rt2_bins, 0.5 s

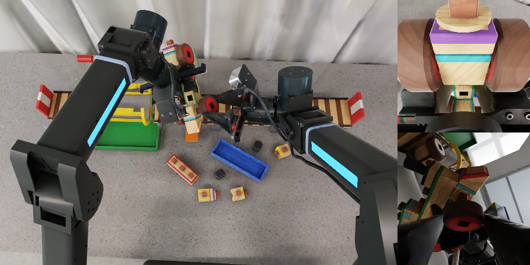R 421 -23 244, 22 93 -31, -88 32 34, 51. L 480 27 214, 7 -51 -86, -2 -86 51, 31. Camera 150 3 845, 33 1 -94, -1 -100 -1

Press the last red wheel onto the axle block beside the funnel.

0 130 137 123 127 114 137 222 128 128 127 128 128 128 255
